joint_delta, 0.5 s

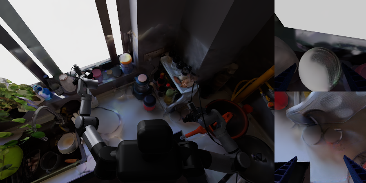R joints 13 -70 -24 -133 -73 77 -80, 318 -352 170, 45 16 -88, 34 -94 0, 103. L joints -67 49 -18 -52 20 66 50, 665 483 279, 68 44 -59, 54 -84 -1, 101. Camera -88 41 1352, 48 0 -88, -5 -100 -2

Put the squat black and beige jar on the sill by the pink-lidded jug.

R500500500500500500500501 L566568536214532705439501
